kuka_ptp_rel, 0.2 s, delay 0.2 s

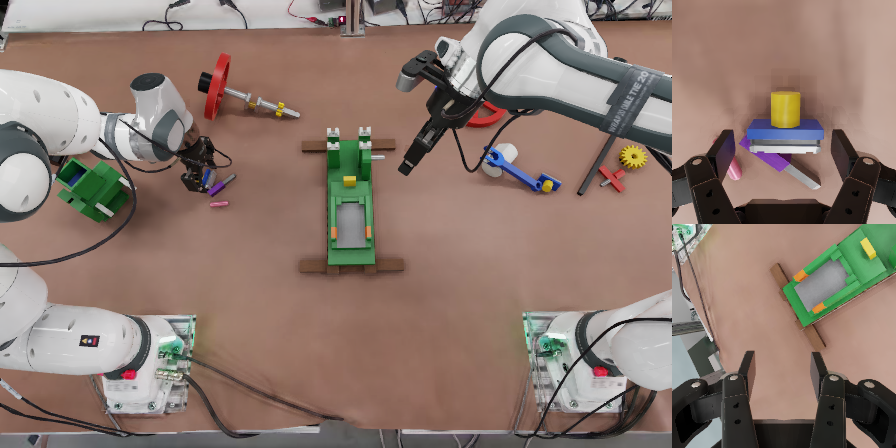R joints 28 -9 13 -120 34 109 -25, 304 -95 368, -31 38 -87, 74 -48 -47, 46. L joints -4 18 -8 -137 -6 147 -86, 446 408 26, -15 -6 -99, 97 -19 -14, 78. Camera -47 30 1042, 33 2 -94, -1 -100 -3

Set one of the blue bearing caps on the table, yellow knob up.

R: GRIP(46.2)
L: PTP_REL {A1 0.91, A2 0.00, A3 -0.62, A4 0.18, A5 -1.66, A6 -0.43, A7 1.29}
L: GRIP(73.8)
